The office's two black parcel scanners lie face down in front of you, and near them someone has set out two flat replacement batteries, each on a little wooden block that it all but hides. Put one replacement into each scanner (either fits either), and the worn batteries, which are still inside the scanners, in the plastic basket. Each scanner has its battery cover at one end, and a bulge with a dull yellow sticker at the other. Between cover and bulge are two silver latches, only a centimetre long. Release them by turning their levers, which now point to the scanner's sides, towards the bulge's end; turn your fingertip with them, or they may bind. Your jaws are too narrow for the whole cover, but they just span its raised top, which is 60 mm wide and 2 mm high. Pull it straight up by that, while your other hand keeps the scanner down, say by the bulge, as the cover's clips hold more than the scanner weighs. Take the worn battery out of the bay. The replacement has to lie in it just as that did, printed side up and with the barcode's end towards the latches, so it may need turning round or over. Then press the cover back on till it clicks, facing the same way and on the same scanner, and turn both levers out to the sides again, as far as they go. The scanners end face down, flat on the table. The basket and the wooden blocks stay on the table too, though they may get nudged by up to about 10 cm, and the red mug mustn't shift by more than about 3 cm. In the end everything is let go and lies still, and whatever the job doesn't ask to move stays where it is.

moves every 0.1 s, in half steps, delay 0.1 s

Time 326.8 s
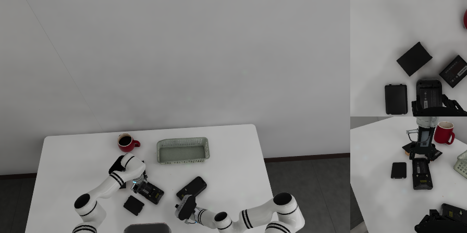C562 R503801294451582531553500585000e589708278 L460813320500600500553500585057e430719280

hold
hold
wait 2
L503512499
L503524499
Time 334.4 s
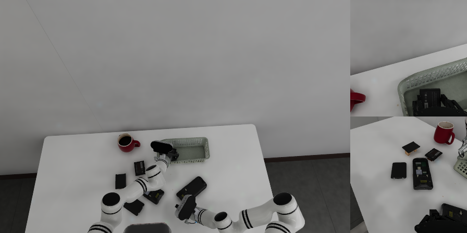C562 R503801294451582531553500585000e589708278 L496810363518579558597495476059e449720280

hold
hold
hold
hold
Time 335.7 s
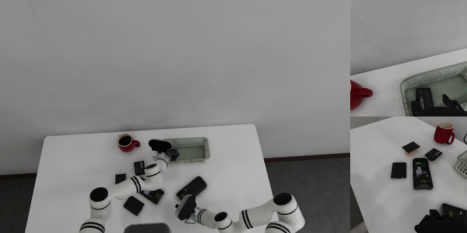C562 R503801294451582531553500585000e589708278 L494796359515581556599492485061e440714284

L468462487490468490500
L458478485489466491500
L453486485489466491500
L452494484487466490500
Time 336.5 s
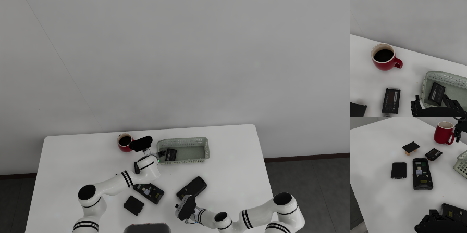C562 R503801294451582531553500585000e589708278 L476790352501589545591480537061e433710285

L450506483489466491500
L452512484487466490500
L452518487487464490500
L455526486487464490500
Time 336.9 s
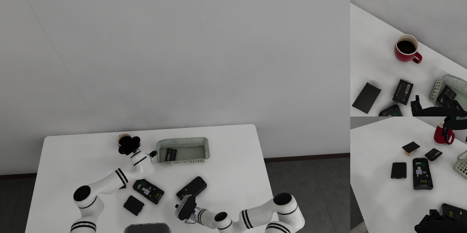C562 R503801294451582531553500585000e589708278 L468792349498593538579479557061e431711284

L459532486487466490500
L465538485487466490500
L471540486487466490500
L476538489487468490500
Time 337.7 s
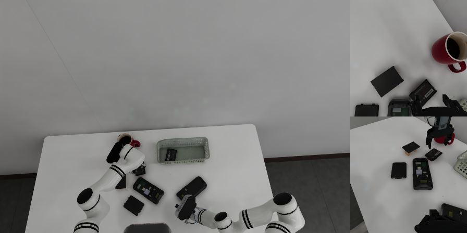C562 R503801294451582531553500585000e589708278 L455805345496598521537482591061e433714283

L500502500504396477500
L499502497503398479500
L499502497505398480500
L501502498505398480500
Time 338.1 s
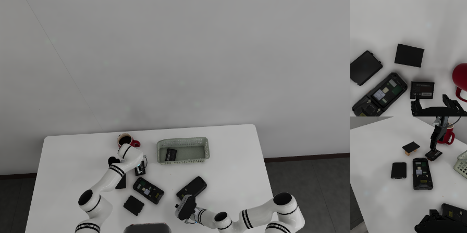C562 R503801294451582531553500585000e589708278 L455805345496598521458479588061e435716282

L501504498503398479500
L500502500503396479500e513520489
L498502499505396480500e512524486
L498506495505398480500
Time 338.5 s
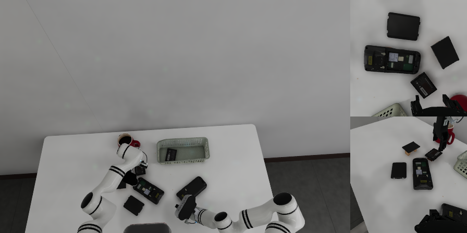C562 R503801294451582531553500585000e589708278 L455805345496598521405490528061e436719281

L502512497503438486500
L501518498500480496500
L501518498499488497500
L502514501501490498500
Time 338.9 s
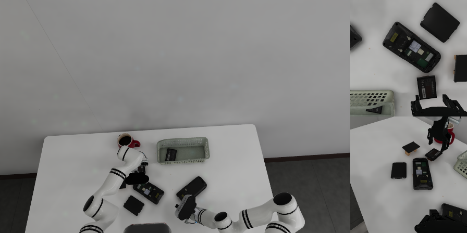C562 R503801294451582531553500585000e589708278 L455807344496598520401498489061e438721279

L503514504501490498500
L502514501501490498500
L502510501501492498500
L502506501
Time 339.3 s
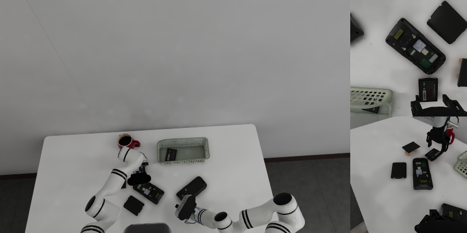C562 R503801294451582531553500585000e589708278 L455810345496598520402499482061e439722279

hold
hold
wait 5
L502508501
L502514501
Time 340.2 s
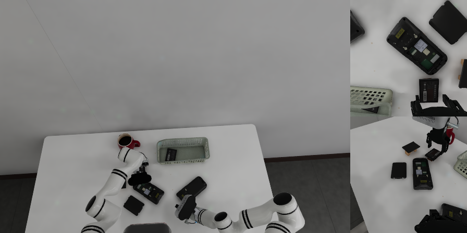C562 R503801294451582531553500585000e589708278 L455811345496598520402500480061e439722279

L502516501
L502512501
L502512501
L502512501
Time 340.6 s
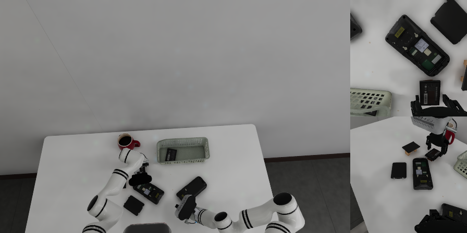C562 R503801294451582531553500585000e589708278 L455814345495598520402499480061e441721279

L503508499
L503504499
L503504499
L503502499501500498481
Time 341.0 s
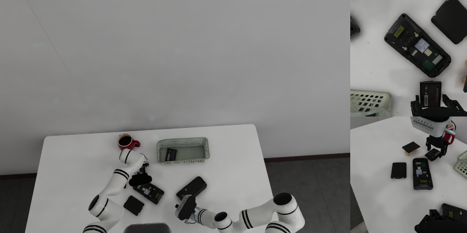C562 R503801294451582531553500585000e589708278 L455815345495598520402499480061e442721280

L503500499501500498481
L497504496500498500488
L496504495
L497504496
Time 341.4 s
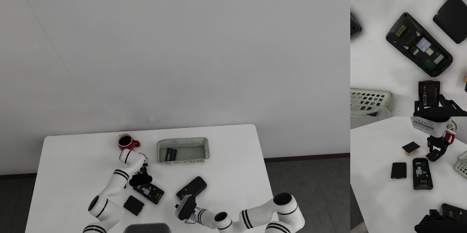C562 R503801294451582531553500585000e589708278 L456815346496598521402500480044e441722279

L497504496
L497502496
L497502496
L497504496
L497504496
L497502496
L497502496
L497502496
L497502496
L497502496
L497502496
L497502496
L497502496
L497502496
L497502496
L497502496497500501518
L497502496497500501518
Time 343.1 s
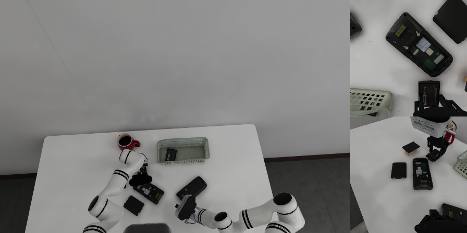C562 R503801294451582531553500585000e589708278 L456815345496598521402500480046e441722279

L501500498500500500512
L505496503
hold
hold
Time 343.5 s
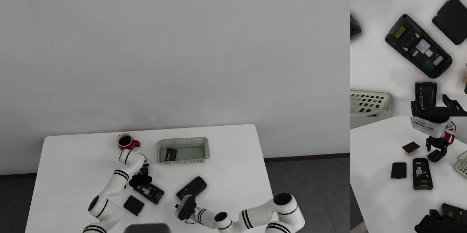C562 R503801294451582531553500585000e589708278 L456816345496598520402500480060e441722279

hold
L503478504
L501460503
L496472503
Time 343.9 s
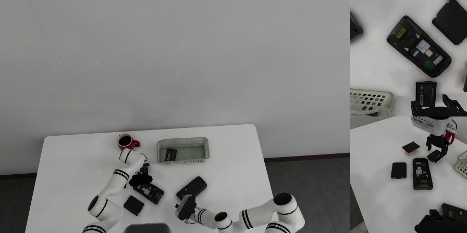C562 R503801294451582531553500585000e589708278 L456813345496598521402500480061e441722279

L493494501
L497502498
L498500499
hold
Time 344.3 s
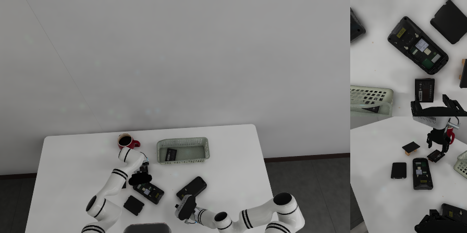C562 R503801294451582531553500585000e589708278 L456811345496598521402500480061e440722279

hold
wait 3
L503500502502502501500
L510500503504504500500
L518500501504504500500
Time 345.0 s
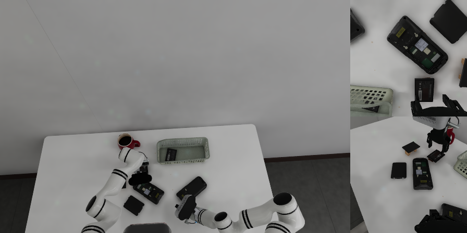C562 R503801294451582531553500585000e589708278 L456810345495597522402500481061e439722279

L518502501504504500500
L513502501
L507502499
L503502499
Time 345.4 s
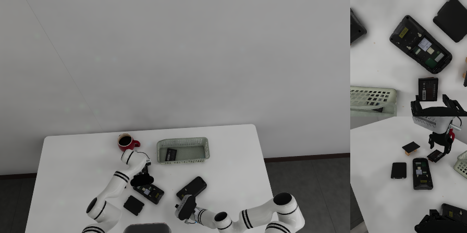C562 R503801294451582531553500585000e589708278 L458811346496597524401500483061e440724278

L503500499
hold
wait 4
L503508499
L503514499
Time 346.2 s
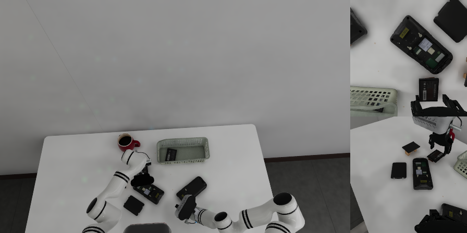C562 R503801294451582531553500585000e589708278 L459811345496597524401500483061e440724278

L503516499
L503510502
L503510502
L503512504
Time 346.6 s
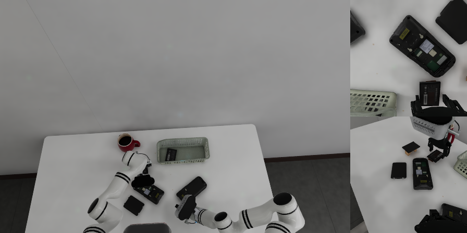C562 R503801294451582531553500585000e589708278 L459814345496597524402500483061e441724278

L501508503
L503502502
L503502502
L503500502500502500481e496492507
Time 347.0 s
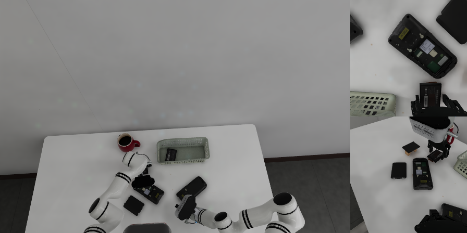C562 R503801294451582531553500585000e589708278 L459816345496597524402500483061e441724278

L503498504500502500481e496492507
L501496507501500498488
L500496504500500500490
L500498500500500500490
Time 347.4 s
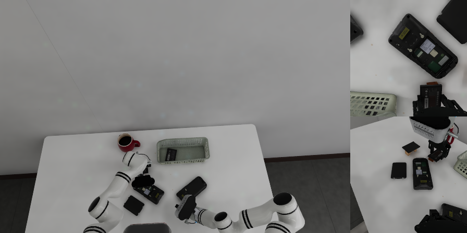C562 R503801294451582531553500585000e589708278 L459816345496597524401500483052e441723278

L502500501500500500490
hold
hold
hold
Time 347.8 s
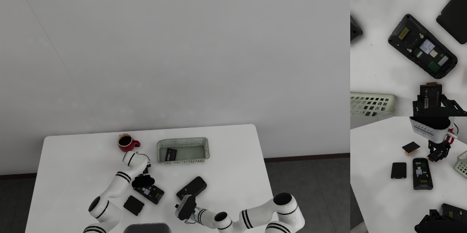C562 R503801294451582531553500585000e589708278 L459816345496597524401500483052e441723278

hold
hold
L500488500
L500480500
L497480498500516500490
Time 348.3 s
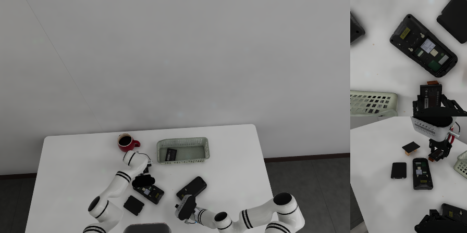C562 R503801294451582531553500585000e589708278 L460813346496597524401500484052e440723278

L495484497502532501490
L493488492499534502490
L496488486499536502490
L497490485500536500490
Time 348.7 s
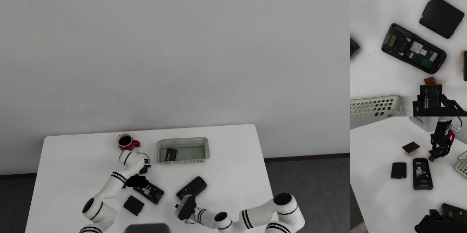C562 R503801294451582531553500585000e589708278 L460810345502597525401499511052e435724277

L496496482500534500490
L496500479499534502490
L498500478499536502490
L498500478499536502490
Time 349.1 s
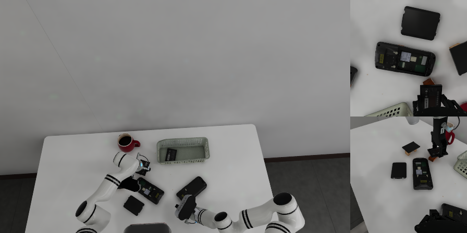C562 R503801294451582531553500585000e589708278 L461809341508597524408498538052e429725275

L497502480500536500490
L497502480500536500490
L496502479499534502490
L498502478499534502490
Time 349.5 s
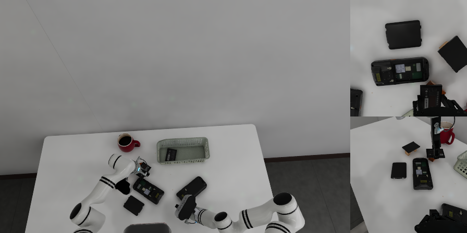C562 R503801294451582531553500585000e589708278 L461808337513597521422497563052e425726274

L500502479500536500490
L498502478500536500490
L498502478499534502490
L498502478499536502490
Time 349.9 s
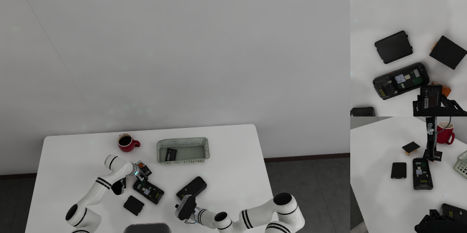C562 R503801294451582531553500585000e589708278 L461808334518597518440496580052e422725273

L500502479500536500490
L497502480500534500490
L498502478499536502490
L500502479499536502490
